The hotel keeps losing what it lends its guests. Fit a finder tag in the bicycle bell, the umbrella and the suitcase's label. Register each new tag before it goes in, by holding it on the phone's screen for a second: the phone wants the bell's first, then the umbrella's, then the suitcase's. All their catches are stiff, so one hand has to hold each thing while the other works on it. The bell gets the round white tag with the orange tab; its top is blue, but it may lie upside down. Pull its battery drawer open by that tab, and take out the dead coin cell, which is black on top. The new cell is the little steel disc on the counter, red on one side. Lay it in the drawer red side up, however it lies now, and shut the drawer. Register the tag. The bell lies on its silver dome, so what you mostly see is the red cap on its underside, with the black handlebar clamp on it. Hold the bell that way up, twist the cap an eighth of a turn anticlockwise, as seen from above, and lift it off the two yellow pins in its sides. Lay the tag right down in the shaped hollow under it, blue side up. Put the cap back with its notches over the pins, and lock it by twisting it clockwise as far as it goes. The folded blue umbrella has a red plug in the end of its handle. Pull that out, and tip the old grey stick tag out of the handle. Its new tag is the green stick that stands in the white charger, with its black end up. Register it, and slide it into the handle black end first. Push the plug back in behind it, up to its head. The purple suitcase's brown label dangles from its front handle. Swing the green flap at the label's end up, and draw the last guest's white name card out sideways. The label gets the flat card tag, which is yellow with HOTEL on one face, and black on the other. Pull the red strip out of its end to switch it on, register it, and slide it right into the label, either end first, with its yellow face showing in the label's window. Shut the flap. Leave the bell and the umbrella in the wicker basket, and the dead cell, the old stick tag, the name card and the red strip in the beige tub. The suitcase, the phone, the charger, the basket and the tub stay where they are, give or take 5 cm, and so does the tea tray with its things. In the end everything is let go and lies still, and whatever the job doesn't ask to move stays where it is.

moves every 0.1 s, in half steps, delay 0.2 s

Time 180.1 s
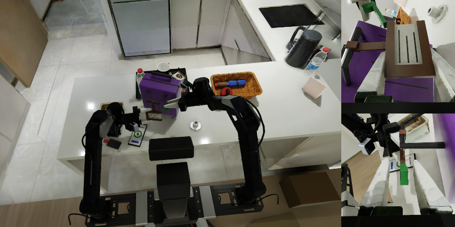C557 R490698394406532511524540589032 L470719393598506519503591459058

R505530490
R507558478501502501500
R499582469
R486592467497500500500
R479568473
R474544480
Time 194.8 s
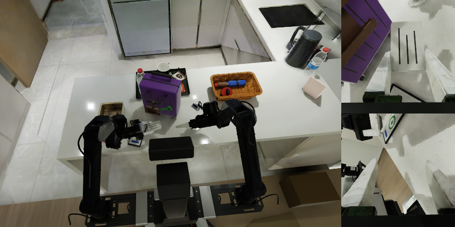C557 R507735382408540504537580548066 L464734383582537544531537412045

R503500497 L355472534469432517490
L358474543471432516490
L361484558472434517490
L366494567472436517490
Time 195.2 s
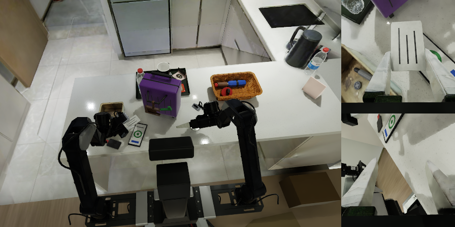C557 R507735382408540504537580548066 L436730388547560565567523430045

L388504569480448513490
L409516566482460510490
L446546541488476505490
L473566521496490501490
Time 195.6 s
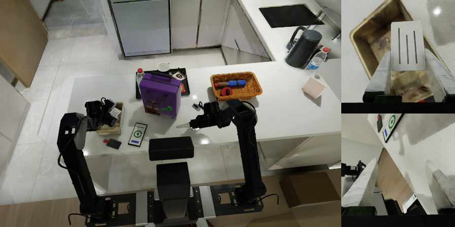C557 R507734382408540504537580548066 L411730400512575565588522458045

L490564501
L493552495
L494530497
L494514500
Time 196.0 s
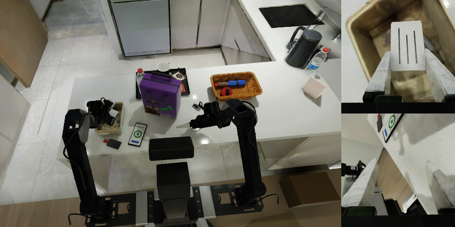C557 R507735382408540504537580548066 L407741404506578562591522464045

L494506500
L494504500
L494502500
L494502500
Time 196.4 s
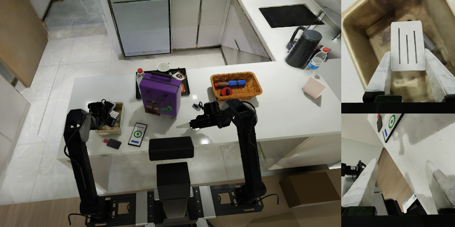C557 R507734382408540504537580548066 L407743404506578563591522464045

L496502498
L494502497
L496502498
hold
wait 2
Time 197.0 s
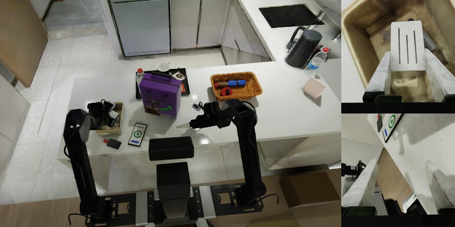C557 R507735382408540504537580548066 L406743404506578562591522464045

L500500500500500500522
L500500500500500500522
L500500500500500500517
hold
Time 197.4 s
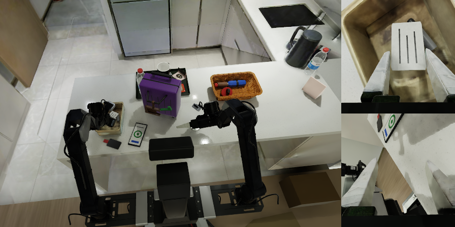C557 R507735382408540504537580548066 L406743404506578562591522464056

hold
hold
hold
hold
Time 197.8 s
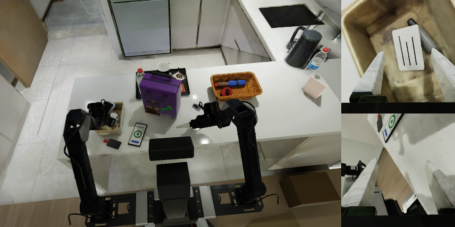C557 R507735382408540504537580548066 L406743404506578562591522464065

hold
L500466497
L499434496
L505416476504488499500
L510414461509476498500
L524450413506452495500
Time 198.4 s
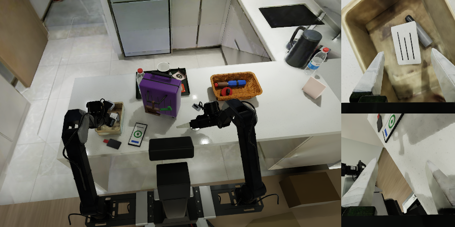C557 R507735382408540504537580548066 L406738402505579561592520466065

L534480383505430490500
L544510373505418487500
L541526382505408487500
L542538403505408487500
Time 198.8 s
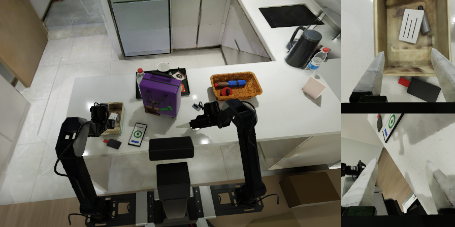C557 R507735382408540504537580548066 L408728386480576562598516513065

L539548418502408487500
L534554448499420490500
L528552472499430493500
L517542495499452496500
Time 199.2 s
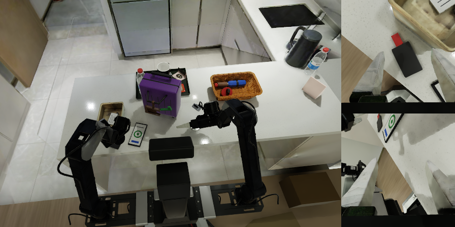C557 R507735382408540504537580548066 L413736367450577540564502577065

L509534510497474497500
L505522512500484497500
L504512510499492499500
L501504504
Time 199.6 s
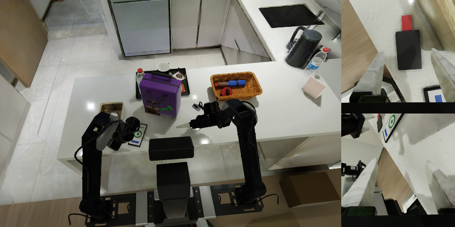C557 R507735382408540504537580548066 L416743365442578522536500593065

hold
hold
hold
L493524504
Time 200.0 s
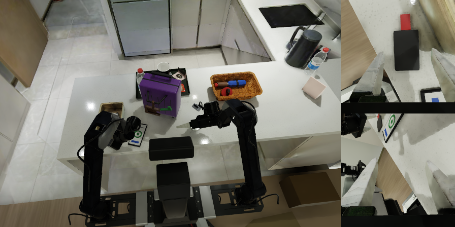C557 R507735382408540504537580548066 L416744366442579521534501594065

L484548506
L479552503
L480544496
L489526499
L493516498
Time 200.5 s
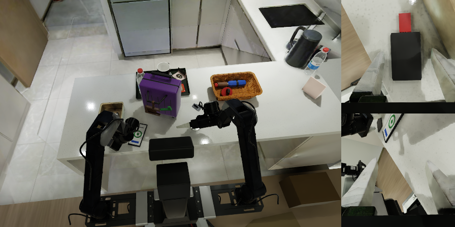C557 R507735382408540504537580548066 L414752368442579520533500594065

L496508498
L497504497
L500504497
L500502497
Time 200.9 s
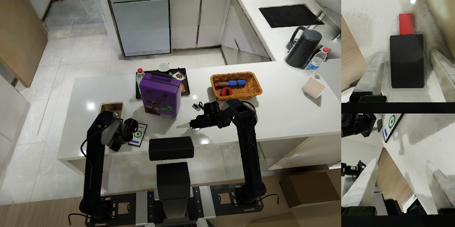C557 R507735382408540504537580548066 L412754368442579520533500594065

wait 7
L500502497500502500460
L500502497500502500460
L500502497499500499460
L501502499497500500460
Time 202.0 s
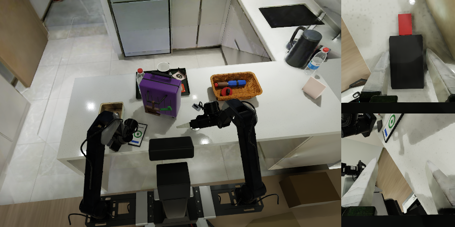C557 R507735382408540504537580548066 L412754368442578521534500594048

L501502499497500500460
L500502500500500500460
hold
hold
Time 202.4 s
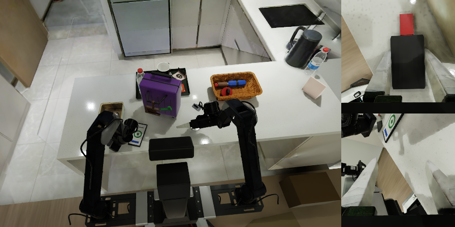C557 R507735382408540504537580548066 L412754368442579521534501594045

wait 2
R503498503493504501505 L506472500
R504496504483508502505 L510444502503500497490
R507494507472514501500 L541436501513498485490
R510492508464516502500 L573436506525498474490
R512490511457520504500 L612442504530500465490
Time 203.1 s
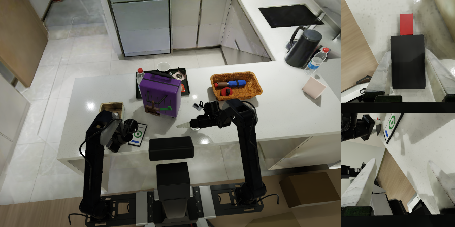C557 R508734382408540504538584539070 L413751365443580518533502594045

R515488513452522503500 L632446502536498456490
R515486513452522503500 L642450511538498452490
R515486513450524505500 L644454518539498451490
R514486512450524505500 L644462531539498451490
